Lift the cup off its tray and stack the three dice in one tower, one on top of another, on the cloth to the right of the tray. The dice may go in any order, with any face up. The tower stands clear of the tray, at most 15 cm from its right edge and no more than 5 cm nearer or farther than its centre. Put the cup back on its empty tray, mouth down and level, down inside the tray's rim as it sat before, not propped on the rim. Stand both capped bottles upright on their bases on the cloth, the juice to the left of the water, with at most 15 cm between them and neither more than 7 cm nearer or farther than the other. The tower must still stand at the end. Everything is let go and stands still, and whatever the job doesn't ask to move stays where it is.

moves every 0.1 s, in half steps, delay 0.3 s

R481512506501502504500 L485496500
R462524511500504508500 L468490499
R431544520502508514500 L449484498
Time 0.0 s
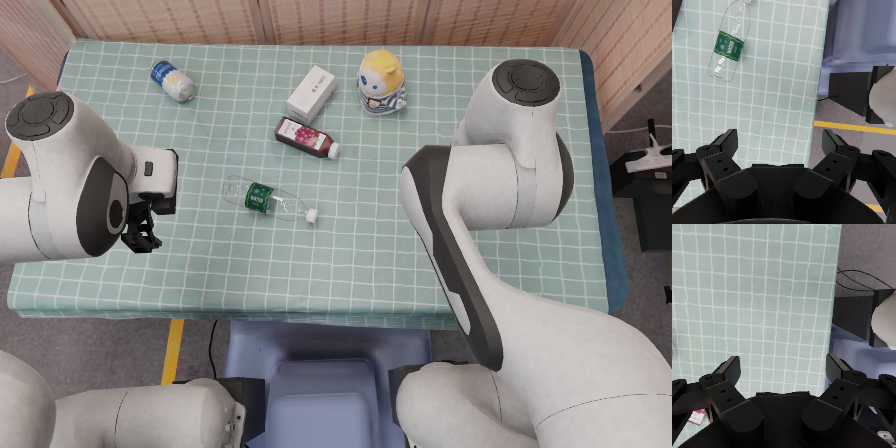C571 R545692326500600501502501400085e549608207 L419693318500600500504500400085e425608199

R418554526503510518500 L443482496498502499500
R405562530504510520500 L455486497
R400564530502512522500 L468490499
R395564533502512522500 L488496501
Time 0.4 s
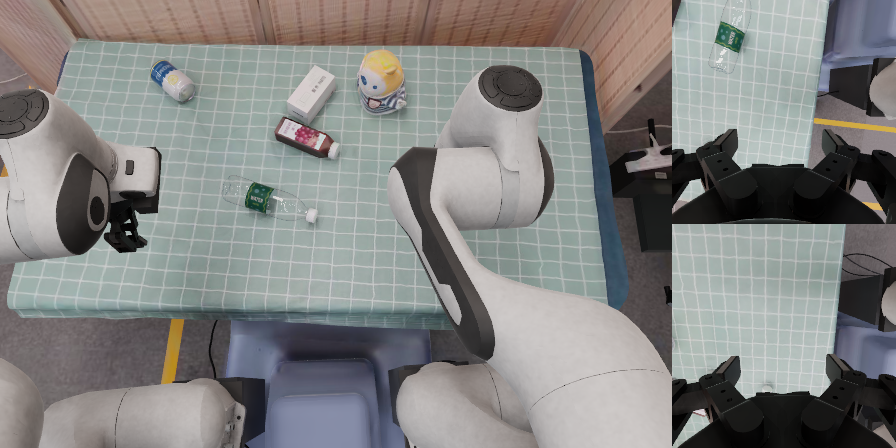C571 R536698328493600502498502400085e550606211 L412691318500600500504500400085e425608199

R395564533504512522500 L496500501
R395564533504512522500
R396564531504512522500
R397564533502512522500
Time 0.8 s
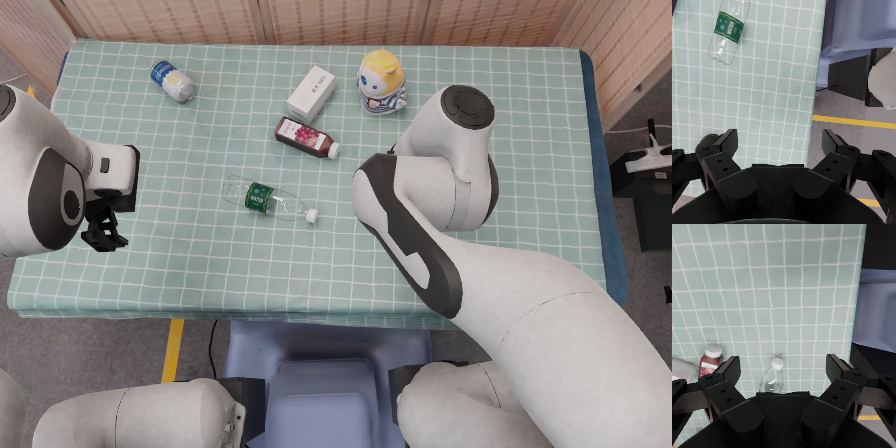C571 R515711334478597505489503401085e550602224 L406689317500600500503500400085e425608200

R398564535503512524500
R396564535505512524500
R398564535505512524500
R395562533505512524500
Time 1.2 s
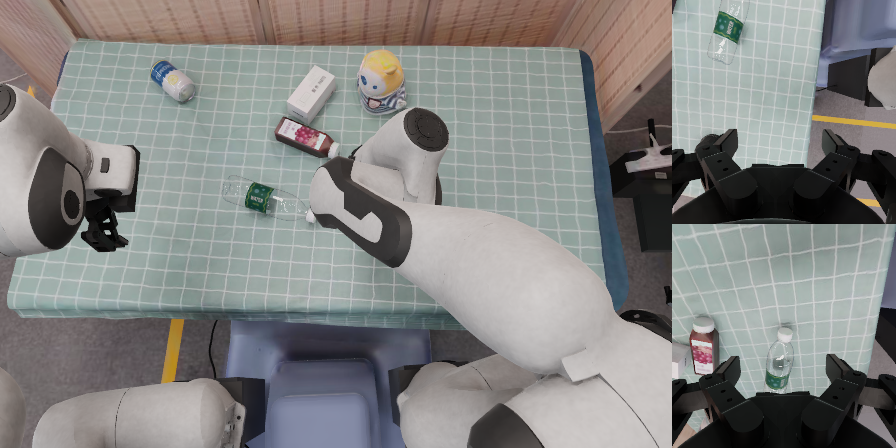C571 R494724340464593510480503402085e545600244 L406690317500600500503500400085e425608200

R394562538505512524500
R410556535506512519500
R423550529505510517500
R447530520503506512500
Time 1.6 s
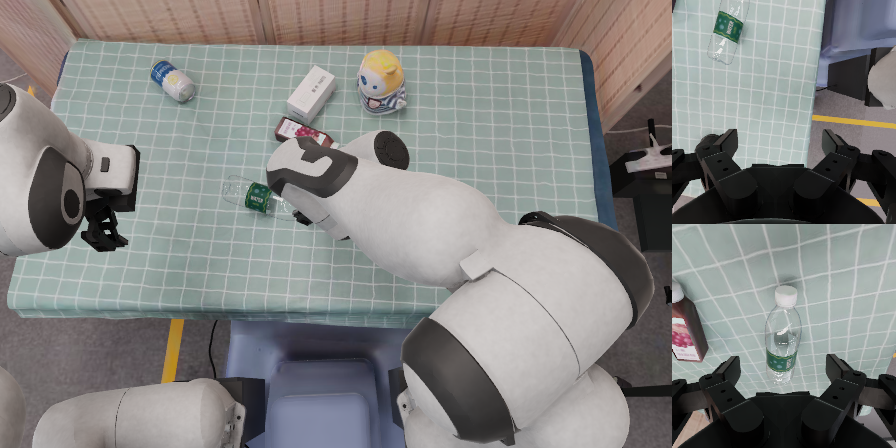C571 R473737346451585516471501404085e533603264 L406690317500600499503499400085e425608200

R462522513502504508500
R483510507
R492504502
hold
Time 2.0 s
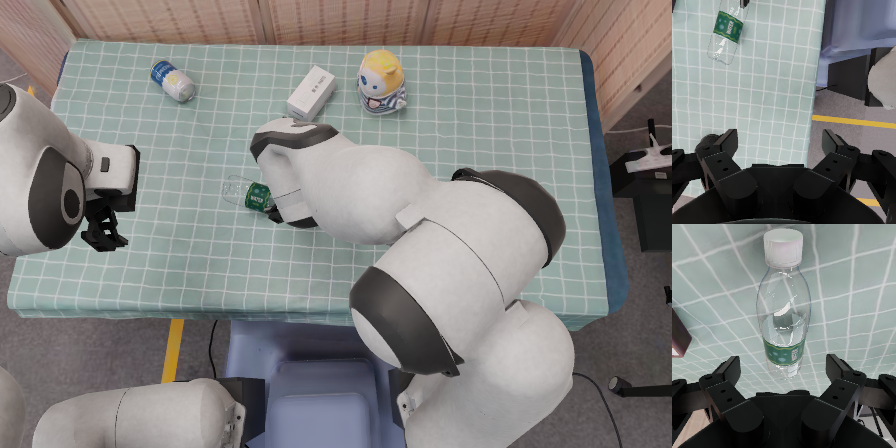C571 R459746351443580521465500406085e523610276 L406690317500600499503499400085e425608200

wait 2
R492520502
R482540503
R478554504
R481546508
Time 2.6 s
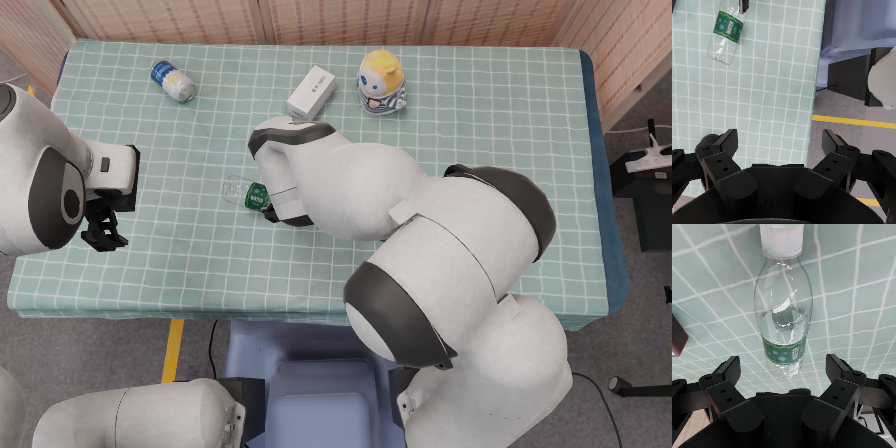C571 R457747352442579522465500406085e521612278 L406690317500600499503499400085e425608200

R490526509
R492520507
R492522500
R492522502
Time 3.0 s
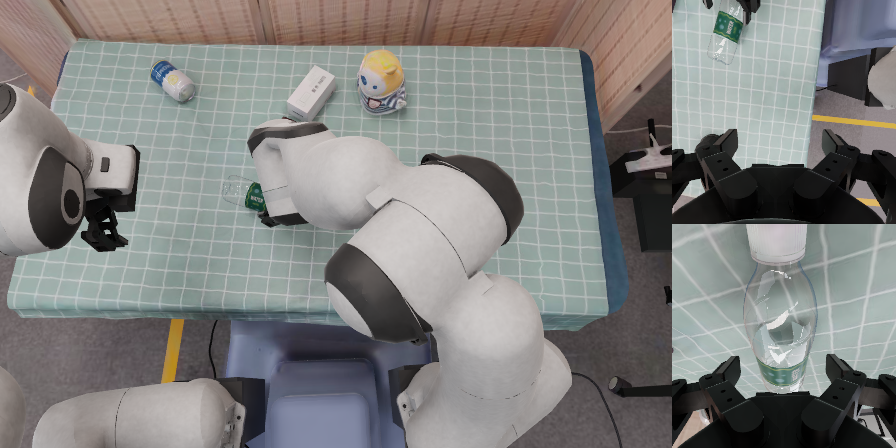C571 R454756352442579521465500406085e517617284 L406690317500600499503499400085e425608200

R495518504
R495508504
R494510502
R494512502
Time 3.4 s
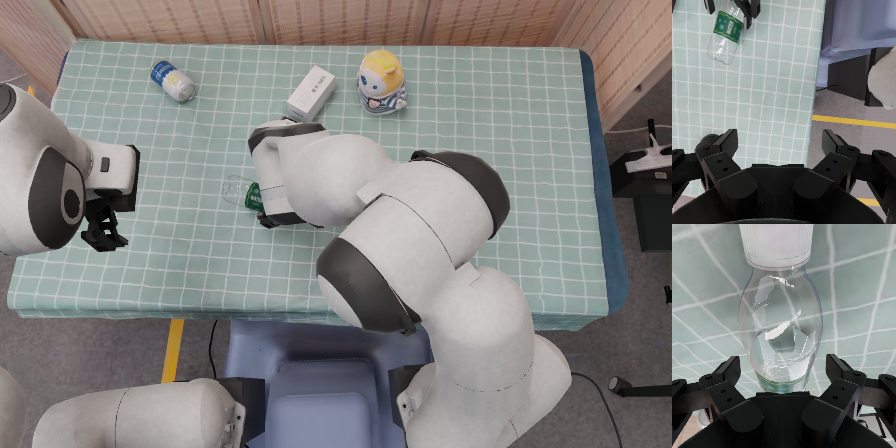C571 R453760353443579521465500406085e515619286 L406690317500600499503499400085e425608200

R494518502
R496514501
R496506501
hold
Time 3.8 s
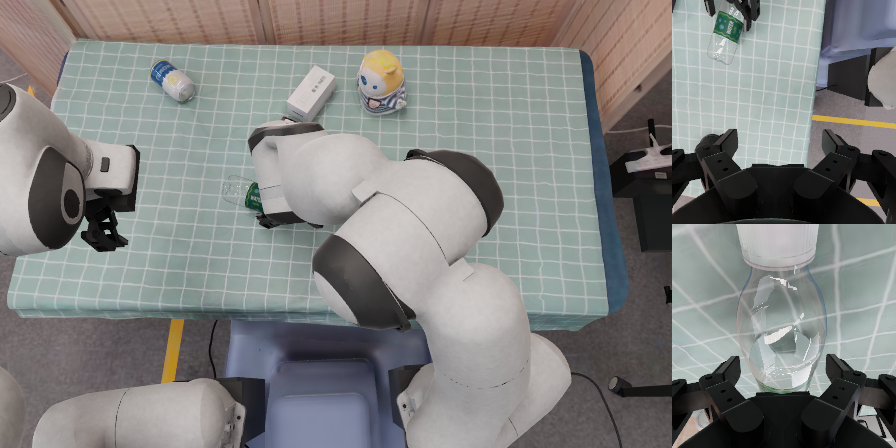C571 R452762353443579522465500406085e514621287 L406690317500600499503499400085e425608200

hold
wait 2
R500502500500500500460
R500502500500500500460
R500502500500500500460
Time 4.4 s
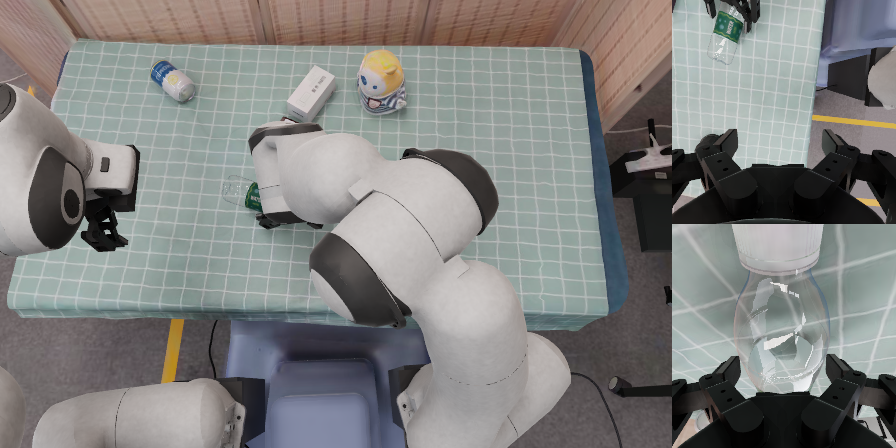C571 R452763353443579522465500406085e513622288 L406690317500600499503499400085e425608200

R500502500500500500460
R500500500500500500460
R500502500500500500460
R500486500500500500460
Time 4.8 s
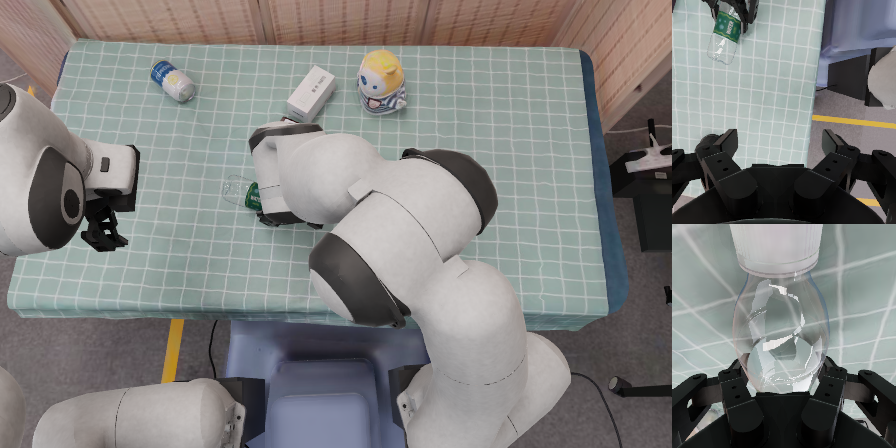C571 R452763353443579522465500406061e513622288 L406690317500600499503499400085e425608200

R500472500500500500460
R520446503495500489490
R537428506490502480490
R545434510487502477490
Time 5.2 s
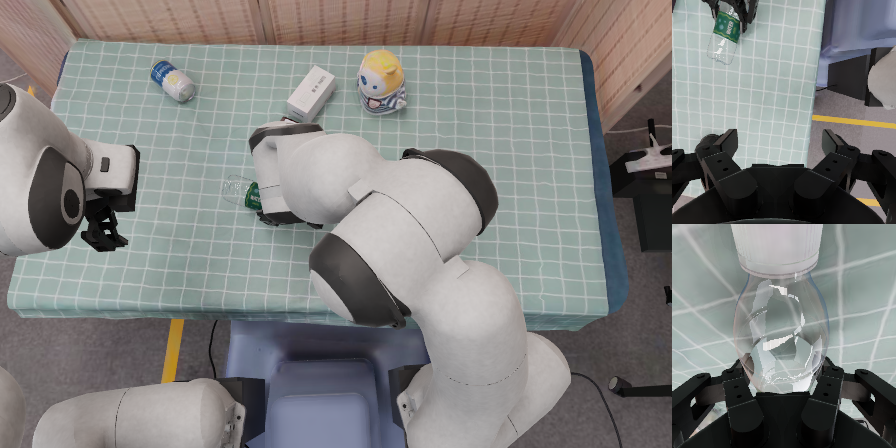C571 R452762353443579522465500406058e514621287 L406690317500600499503499400085e425608200

R541454505487500477490
R548466507488500474490
R544462508491502476490
R548452509488502474490
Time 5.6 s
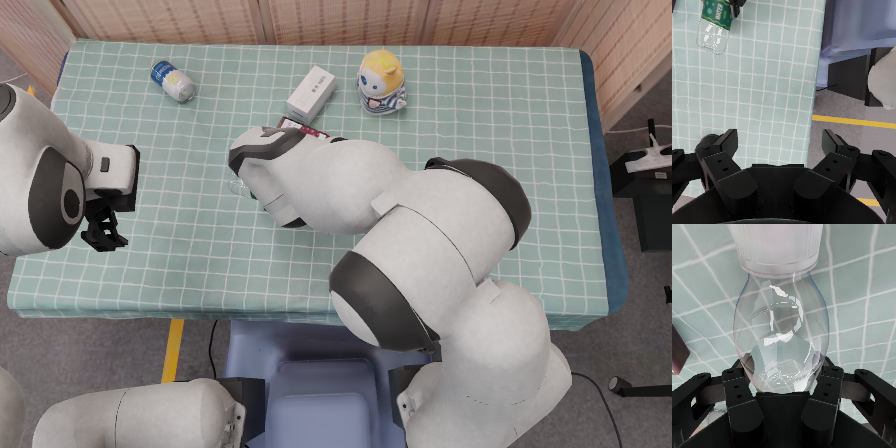C571 R458751355454587517464499407058e519614280 L406690317500600499503499400085e425608200

R543466506489502476490
R563462515487504469490
R541470511492502479490
R561462515487502470490
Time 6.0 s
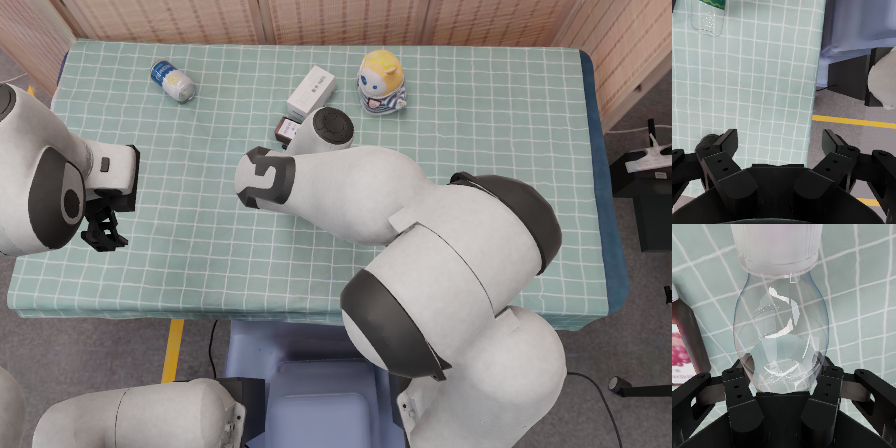C571 R468745356470595510463498407058e522610274 L406690317500600499503499400085e425608200

R577462519483502463490
R606462527479504450490
R603460536482504453490
R598476529481504451490
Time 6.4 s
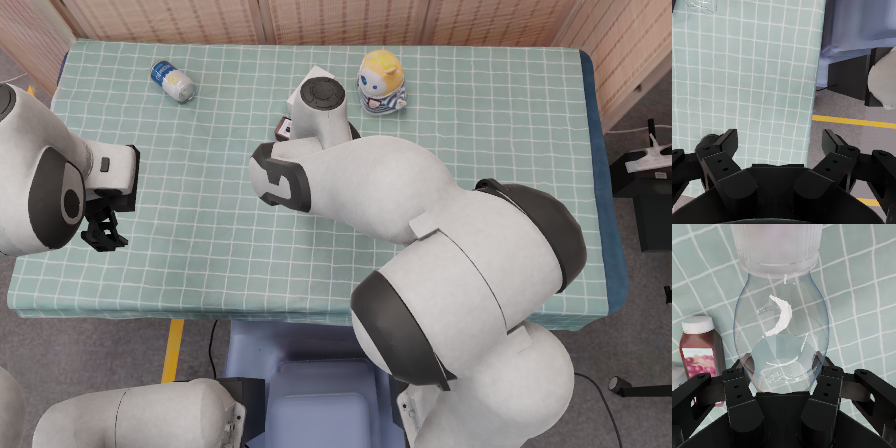C571 R480740358489599501461496408058e524608273 L406690317500600499503499400085e425608200

R596484530479504452490
R600488533480504454490
R602490534480504454490
R603496532481502451490
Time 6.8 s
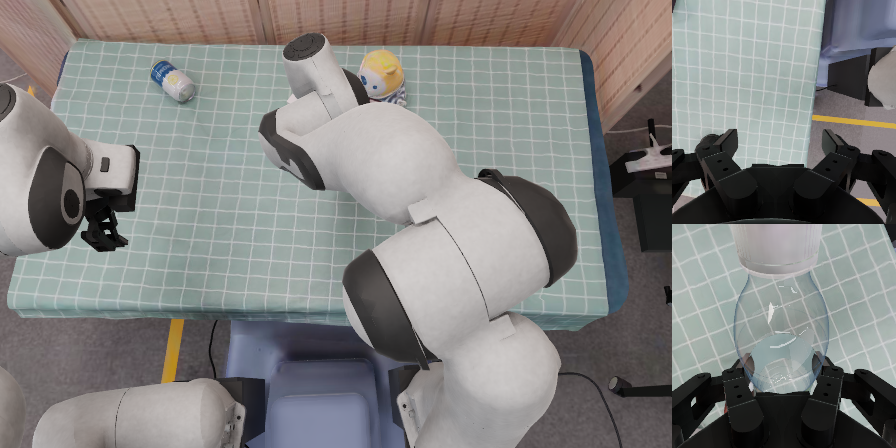C571 R502735363524596485457497410058e522611277 L406690317500600499503499400085e425608200

R597502532479502452490
R582506530484502459490
R574506526485504465490
R556500519491502476490
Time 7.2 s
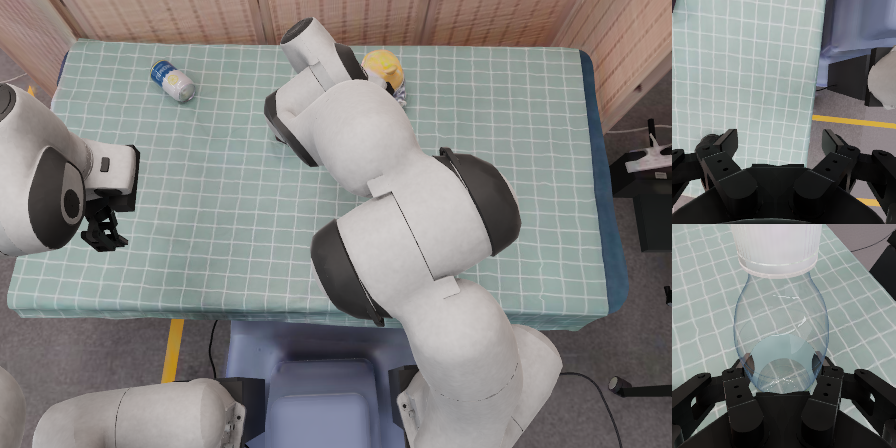C571 R523735369553580471455498411058e514621288 L406690317500600499503499400085e425608200

R541498513493500483490
R519494509498500492490
R509490502
R501490502
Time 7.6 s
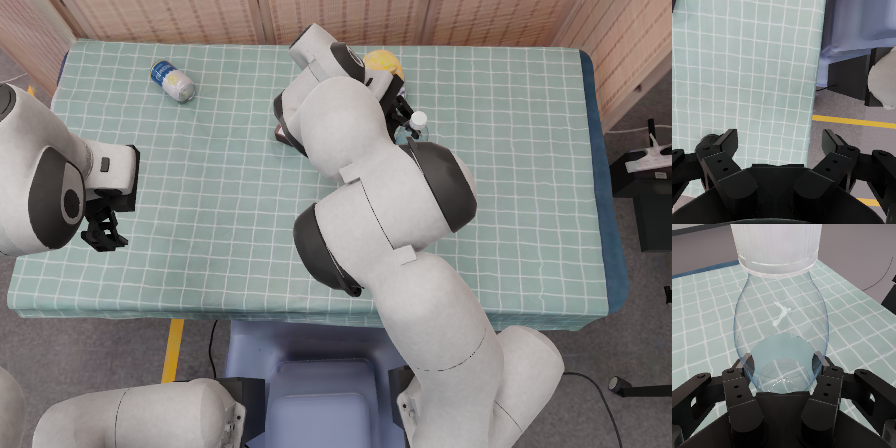C571 R537738373568563463453500412058e509633297 L406690317500600499503499400085e425608200

R501492502
R502494499
R502494499
R502494501
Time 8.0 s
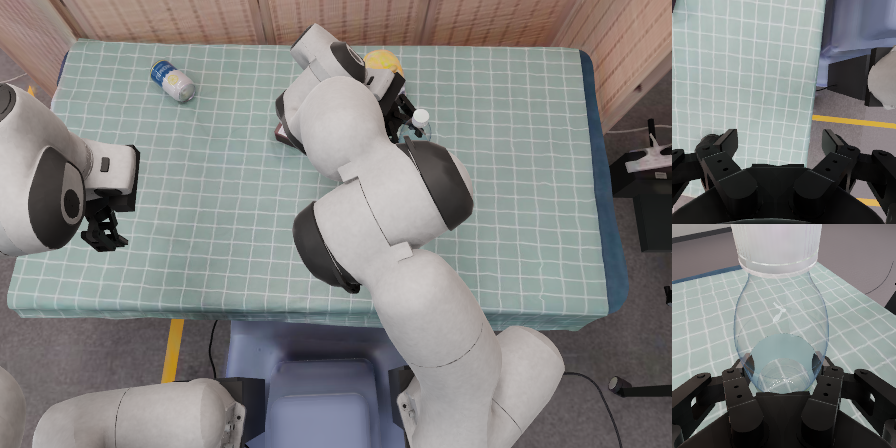C571 R538738374569562463453500412058e508634298 L406690317500600499503499400085e425608200

R502494501
R502496501
hold
hold
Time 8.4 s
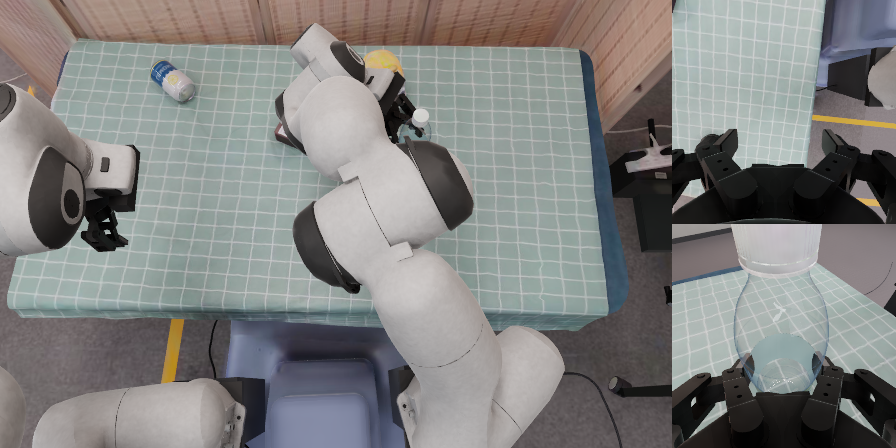C571 R538737374570561463452500412058e508634298 L406690317500600499503499400085e425608200

hold
R500512500
R500522500
R500528500
R500518500
R498510501
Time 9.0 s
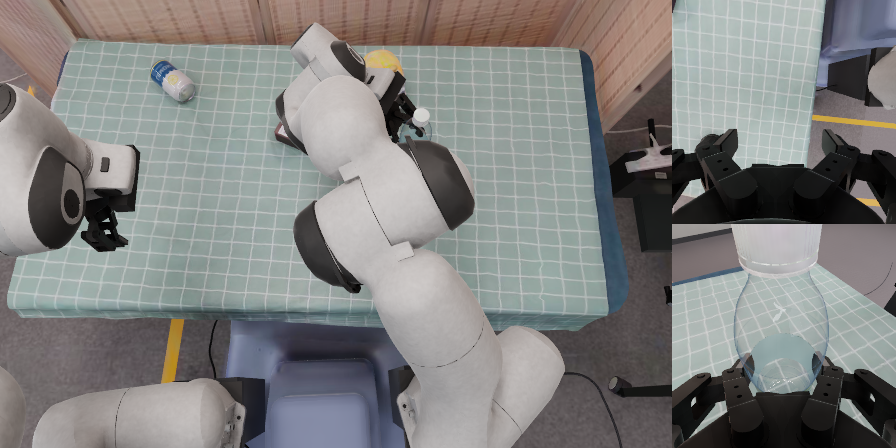C571 R538738374570561463452500412058e509635298 L406690317500600499503499400085e425608200

R498510501
R498516501
R500518500
R498514501
